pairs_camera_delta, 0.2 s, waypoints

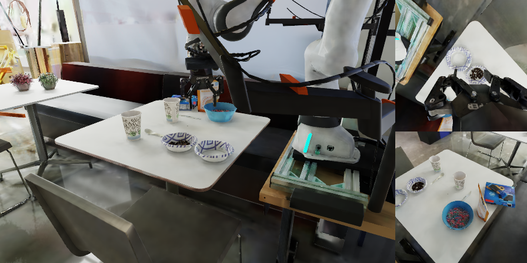R 18 -86 896, 5 91 40, -99 11 -12, 80. Camera 464, 0 -93 -38

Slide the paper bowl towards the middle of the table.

position x=+9 y=+22 z=-27 rotation rx=+0.5 ry=+6.2 rz=+3.2 grip=-1
